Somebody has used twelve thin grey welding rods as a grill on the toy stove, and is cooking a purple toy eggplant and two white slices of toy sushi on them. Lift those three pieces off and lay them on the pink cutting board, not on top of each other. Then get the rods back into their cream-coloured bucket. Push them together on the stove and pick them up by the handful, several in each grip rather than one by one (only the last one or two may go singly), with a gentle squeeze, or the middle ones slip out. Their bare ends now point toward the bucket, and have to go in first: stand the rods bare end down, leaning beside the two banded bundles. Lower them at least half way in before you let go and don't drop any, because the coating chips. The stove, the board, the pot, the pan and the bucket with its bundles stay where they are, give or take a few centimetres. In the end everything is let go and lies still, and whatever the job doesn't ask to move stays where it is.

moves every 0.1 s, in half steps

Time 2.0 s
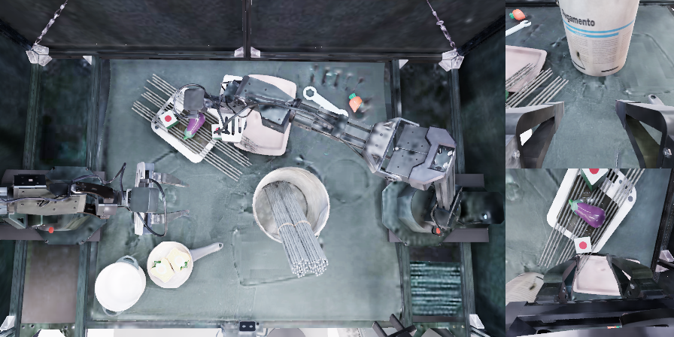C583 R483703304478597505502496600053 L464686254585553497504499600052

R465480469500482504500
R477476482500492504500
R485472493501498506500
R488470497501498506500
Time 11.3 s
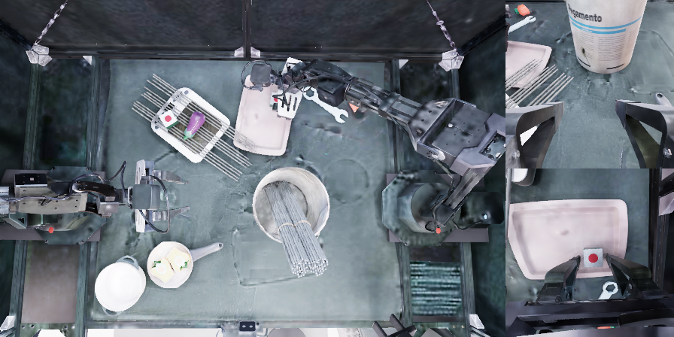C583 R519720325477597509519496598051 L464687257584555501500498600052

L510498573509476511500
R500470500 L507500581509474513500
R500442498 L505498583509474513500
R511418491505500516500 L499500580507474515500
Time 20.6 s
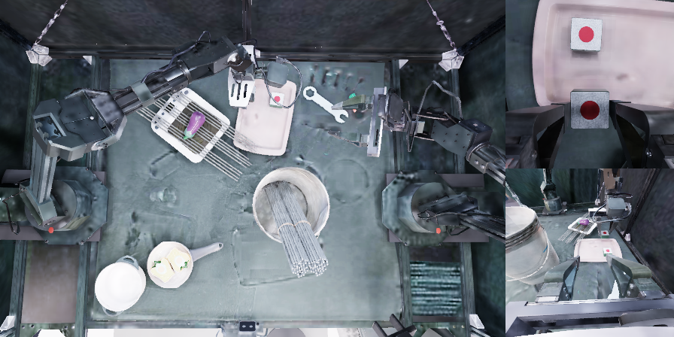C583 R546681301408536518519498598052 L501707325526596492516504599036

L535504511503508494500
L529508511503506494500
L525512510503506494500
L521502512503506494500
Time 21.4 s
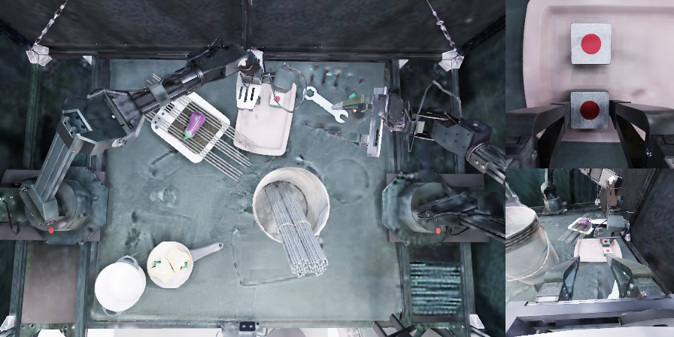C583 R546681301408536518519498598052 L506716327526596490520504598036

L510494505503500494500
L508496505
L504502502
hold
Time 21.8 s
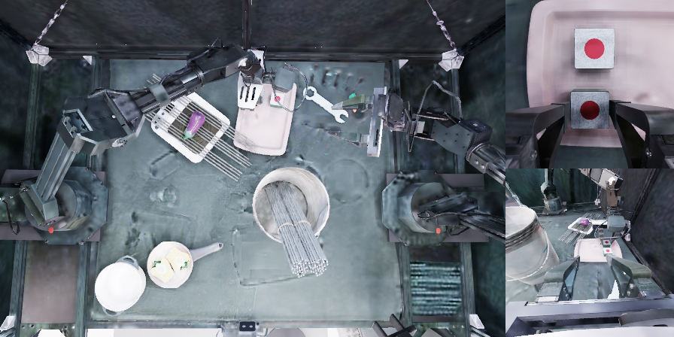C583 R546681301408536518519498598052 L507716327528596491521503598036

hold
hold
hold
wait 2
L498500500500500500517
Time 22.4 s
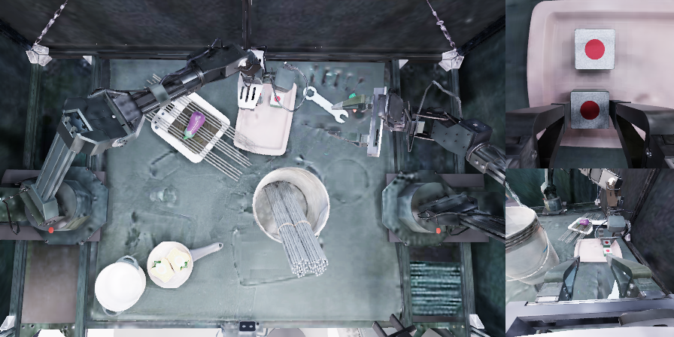C583 R546681301408536518519498598052 L507717327528596491520503598038

L498498500500500500517
L500492502500502498511
L500488504
L498460504502498498500
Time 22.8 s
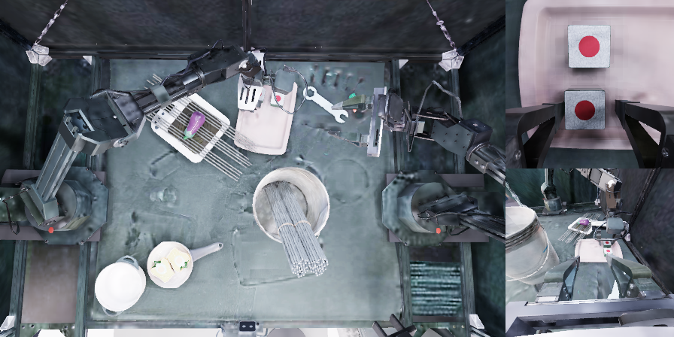C583 R546681301408536518519498598052 L507718327527596491522503598051

L498432502
L483400492502482498500
L473372488505468494500
L461374485505460494500
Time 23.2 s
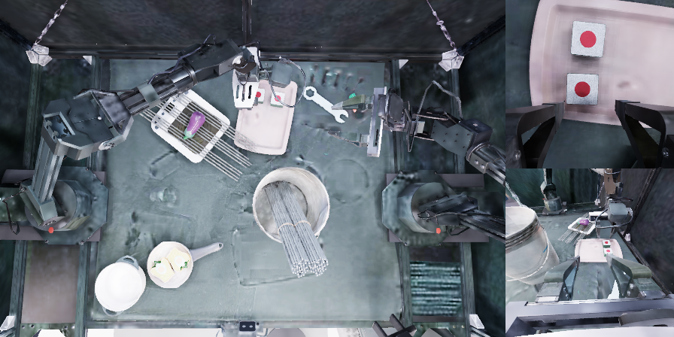C583 R546681301408536518519498598052 L502706325527596493508505600051

L456392478505458494500
L452416474504458496500
L452430474504458496500
L452450474504458496500
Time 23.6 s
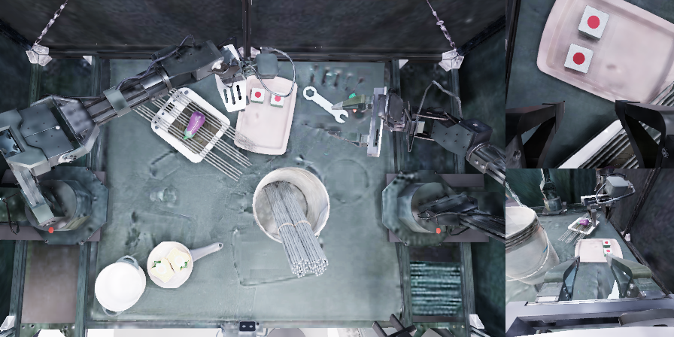C583 R546681301408536518519498598052 L493695320527596501480505598051

L450464476504458496500
L450476476506458497500
L448484475506458497500
L450492476504458496500
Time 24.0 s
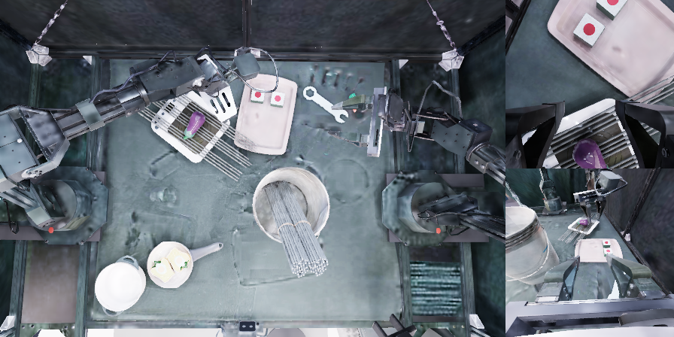C583 R546681301408536518519498598052 L484694315526596509454504588051

L450494476504458496500
L450498476504458498500
L450498476504458498500
L467496485504474498500
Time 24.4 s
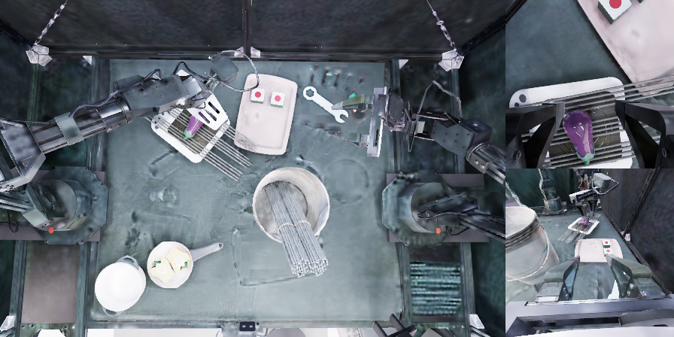C583 R546681301408536518519498598052 L476696310522596516432504573051

L473496490504478498500
L473496490504478498500
L473496488504478498500
L481496492504484498500
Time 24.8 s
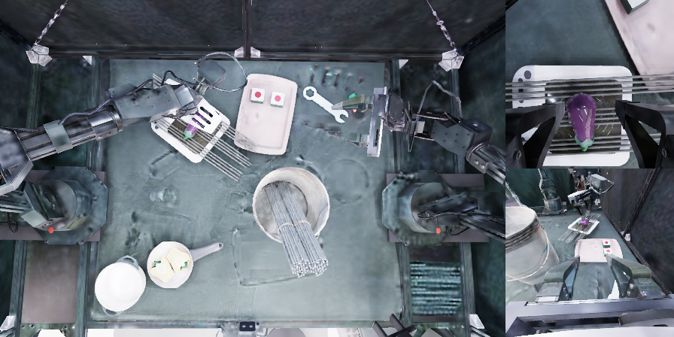C583 R546681301408536518519498598052 L471697307520596519422503563051

L484496495502486498500
L486494495502488498500
L486494495502488498500
L486496495504488498500
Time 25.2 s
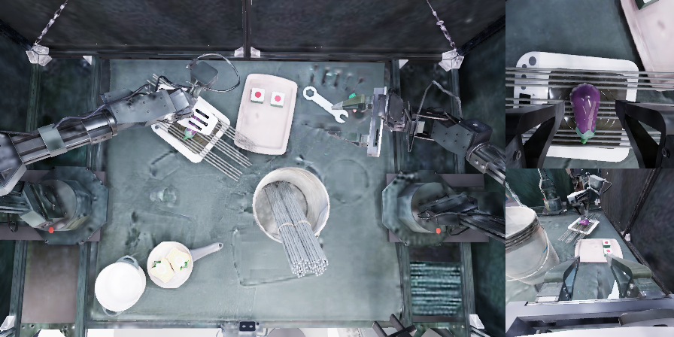C583 R546681301408536518519498598052 L468697306518596521417504556051

L488496495504488498500
L488494497502490498500
L494492499
L498494502
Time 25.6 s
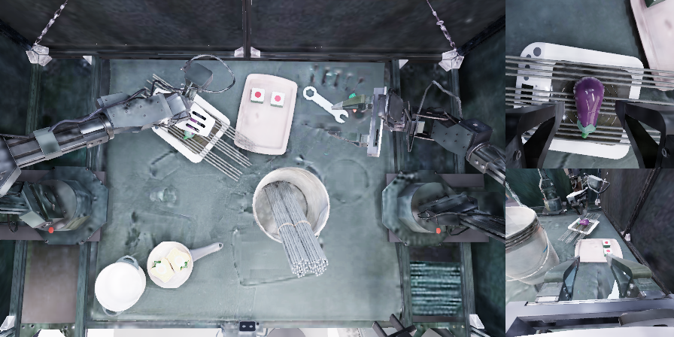C583 R546681301408536518519498598052 L466698305517596522414504552051

L500494504
L500494504
L500494504
L502492504
L502494502
L502496502
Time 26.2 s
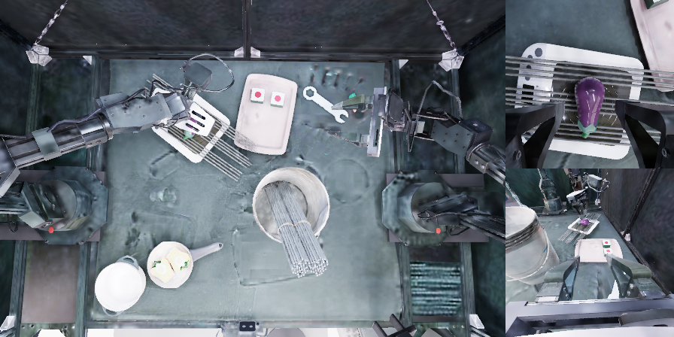C583 R546681301408536518519498598052 L466697305518596522414504551051

L502496502
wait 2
L500516500
L500532500
L500542500
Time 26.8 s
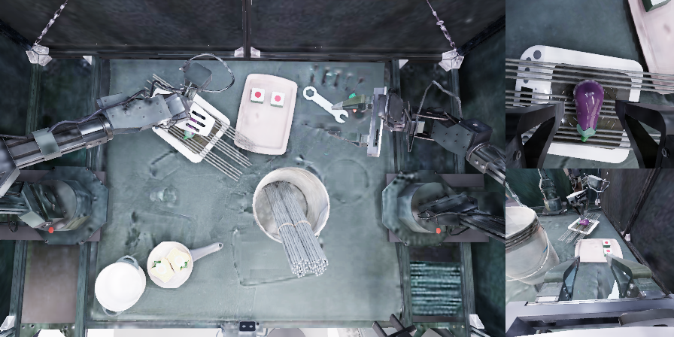C583 R546681301408536518519498598052 L467699305519595524414504551051

L496546498
L496542498
L496536498
L494532497
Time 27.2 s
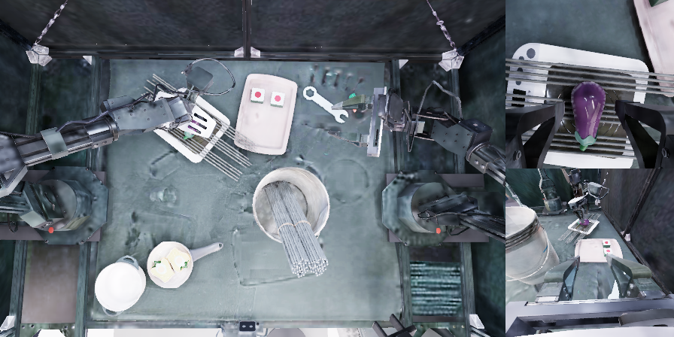C583 R546681301408536518519498598052 L467703306519595524414505551051

L494532497
L494532495
L494532495
L494526497
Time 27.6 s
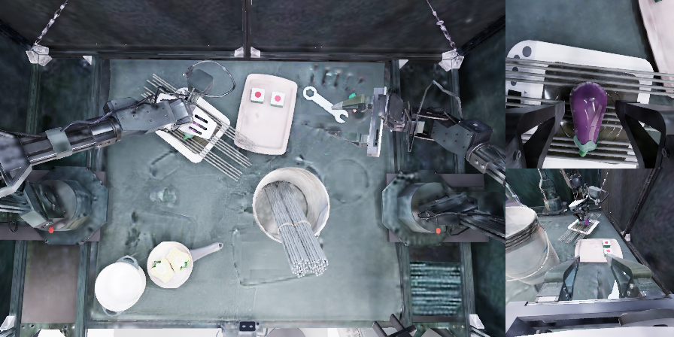C583 R546681301408536518519498598052 L467706306519595524414505551051

L494520495
L494516497
L494516495
L494516495
L494514497
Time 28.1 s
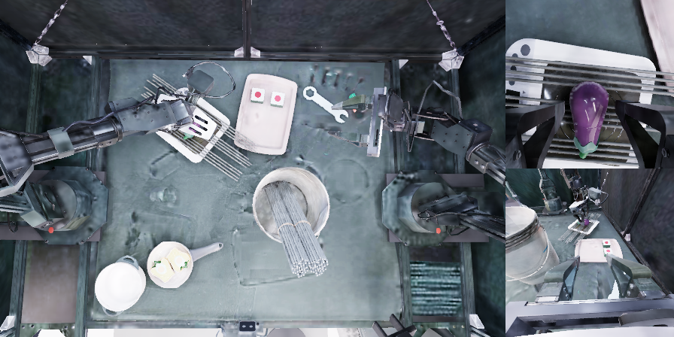C583 R546681301408536518519498598052 L467707305519595523414504551051

L496510498
L498506498
L498504498
hold
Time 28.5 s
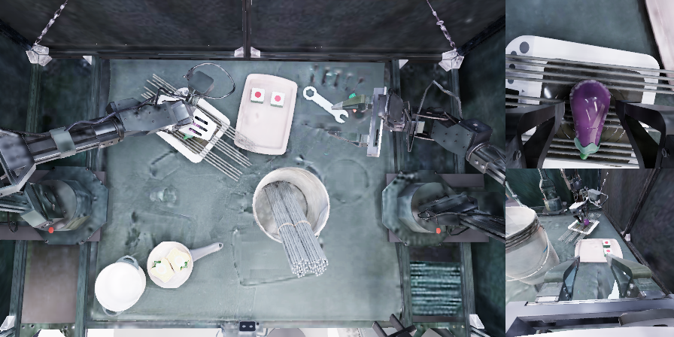C583 R546681301408536518519498598052 L466708305518596523414504551051

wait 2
L500502500500500502494
L500500500500500500494
L502498500502500500488
L502496502502500500488
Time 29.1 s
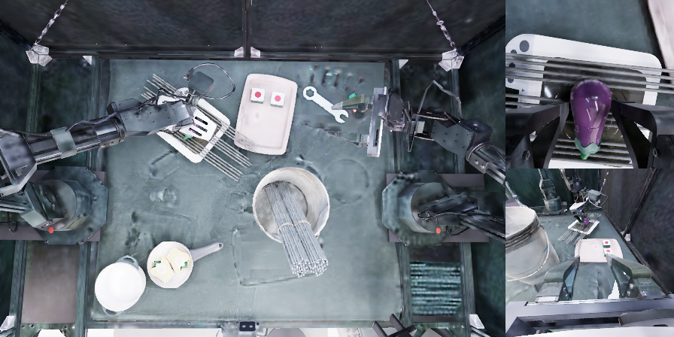C583 R546681301408536518519498598052 L466709305517596523414503551040

L502498500500500500488
L502498500500500500488
L502498502500500498488
L502498502500500498488
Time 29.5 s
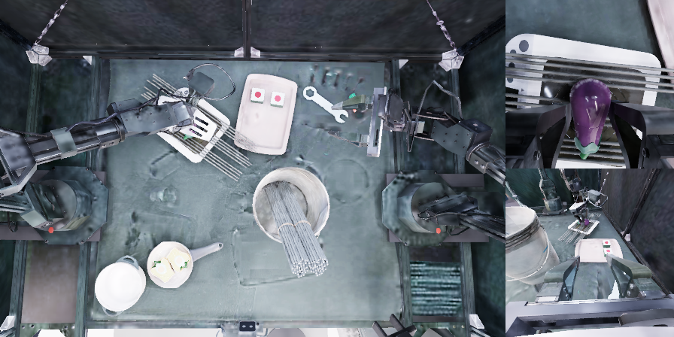C583 R546681301408536518519498598052 L466709305517596523414503551033

L500498502500500500488
L500498500500500500494
L500498500500500500494
L502472502500500500494
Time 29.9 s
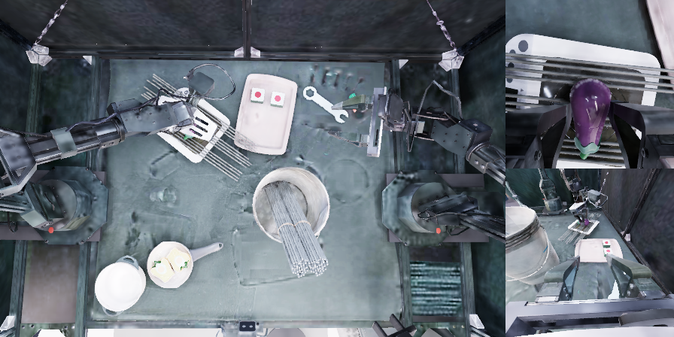C583 R546681301408536518519498598052 L466708305517596523414503551032

L504442500500500500504
L528410504502494498500
L552390507502486496500
L564402504502484496500
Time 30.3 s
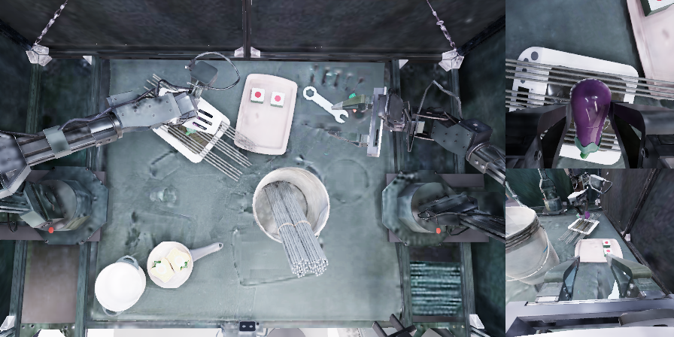C583 R546681301408536518519498598052 L471695306515596524412503547032

L566420502500484498500
L568454504500484500500
L572478504500482500500
L574500506502482500500
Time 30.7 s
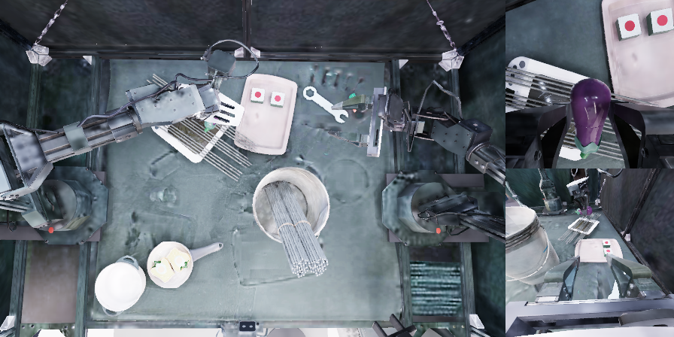C583 R546681301408536518519498598052 L483687306513596525407503536032

L574512506502482500500
L572526506502482500500
L570530506502482498500
L568534506502484498500
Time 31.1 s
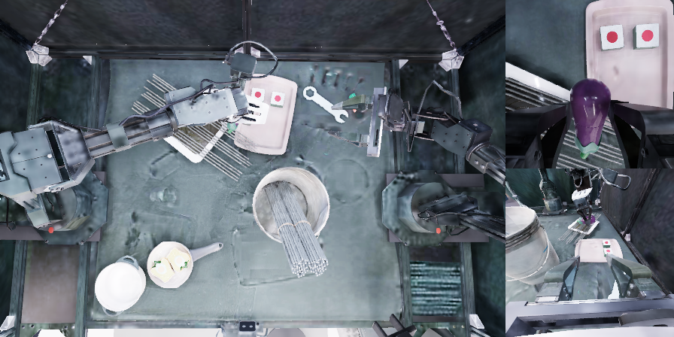C583 R546681301408536518519498598052 L495693307510596526403503525032

L566536506502486500500
L564538508502484500500
L564536508502484498500
L562536505502484498500
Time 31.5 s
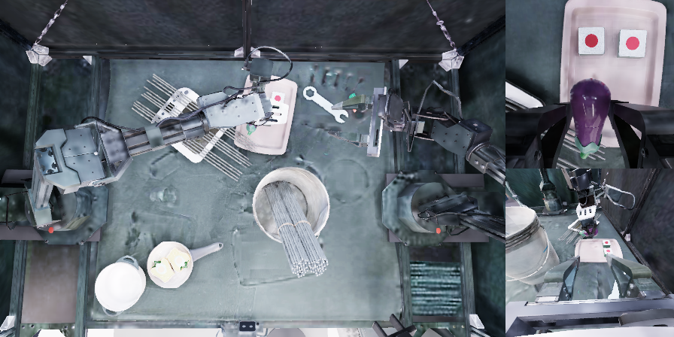C583 R546681301408536518519498598052 L506701308507596527401503515032

L558536505502486498500
L538520503502492498500
L526524502502494498500
L520524504
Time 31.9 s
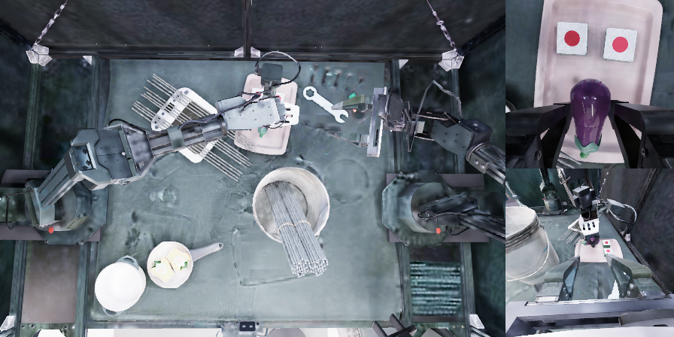C583 R546681301408536518519498598052 L512708309505596527401502510032

L518528504502496498500
L516516501
L512512503
L508508501
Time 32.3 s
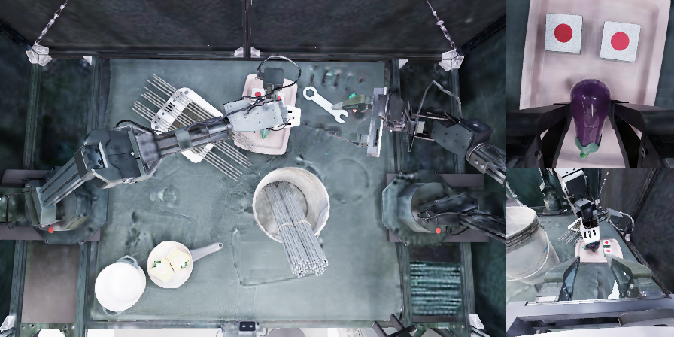C583 R546681301408536518519498598052 L514713309505596527400502508032

L508506503
L506508503
L502510500
L502510500
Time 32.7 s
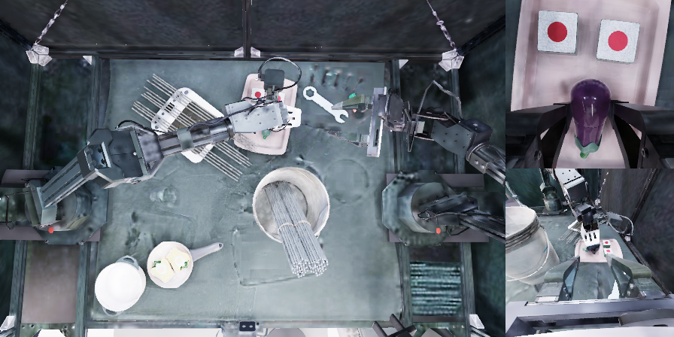C583 R546681301408536518519498598052 L515716309506596527400504508032

L500510500
L498504500
hold
hold
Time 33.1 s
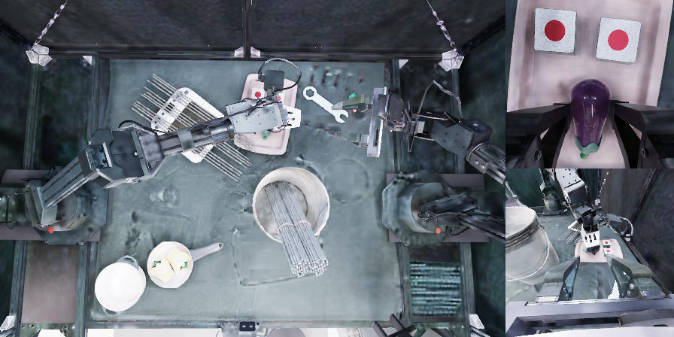C583 R546681301408536518519498598052 L515717309506596527400504508032

hold
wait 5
L500496500
hold
hold
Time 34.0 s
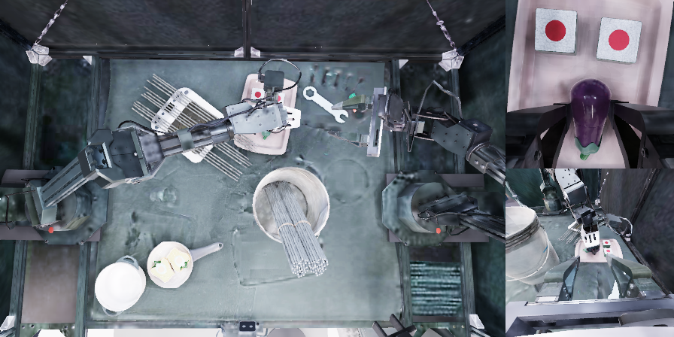C583 R546681301408536518519498598052 L515717309506596528400503508032

hold
L500498500500500500514
L502496500500500500511
L502496500502500500507
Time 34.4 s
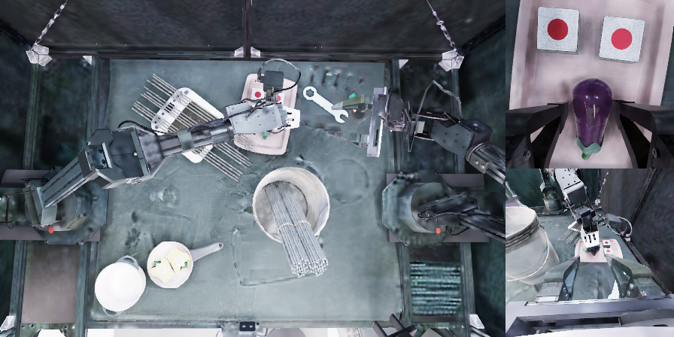C583 R546681301408536518519498598052 L514717309505596528400503508042

L504496500
L502468500500500498500
L500440500
L470412503498486496500
